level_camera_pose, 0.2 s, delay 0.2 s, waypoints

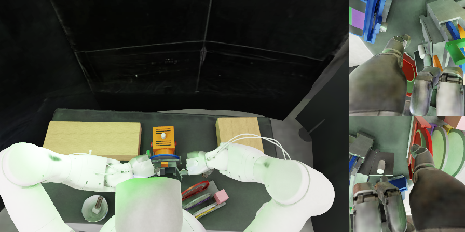R 109 1050 303, 4 98 17, 98 0 -21, 69, tips -57 -56 200, -56 -139 200, -26 -78 97, -6 -80 91, 13 -86 80. L -89 1055 295, 4 97 23, 82 -17 55, 42, tips -49 72 196, -48 122 197, -25 78 97, -4 81 92, 15 85 82. Camera 1220, 2 88 48, 100 -2 0
R527762326504598517598500479069t500500500i500500500m500500500r500500500l500500500 L478764324504597523582483555042t500500500i500500500m500500500r500500500l500500500

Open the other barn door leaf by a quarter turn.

R527762326504598517598500479071 L478765324504597523582483555095t491480501i490526500
